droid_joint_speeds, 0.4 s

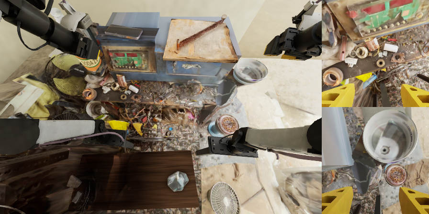R joints -16 77 87 -71 -3 -2, 300 -388 294, 49 -8 -87, -22 -98 -3, 47. L joints 3 71 90 -84 9 17, 249 297 319, 44 -13 -89, -28 -96 1, 48. Camera -81 -2 586, 43 7 -90, 8 -100 -4

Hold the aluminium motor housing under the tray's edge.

[-0.10, 0.13, -0.20, 0.33, 0.13, 0.36, 0.50, -0.40, -0.13, -0.15, -0.03, 0.04, 0.10, 0.50]
